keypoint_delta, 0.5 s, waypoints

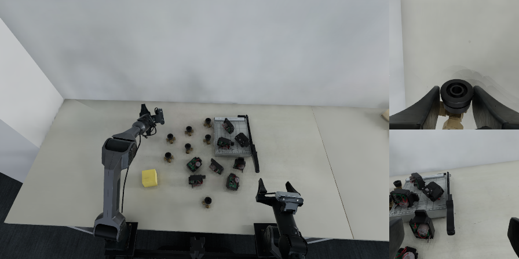R 302 787 262, 4 28 96, 99 13 -8, 99. L -266 935 673, -24 75 62, 15 66 -74, 30. Camera 937, 0 84 54, 100 0 0

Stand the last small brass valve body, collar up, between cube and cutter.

R500500500500500500500499500 L504496531584461554572474524
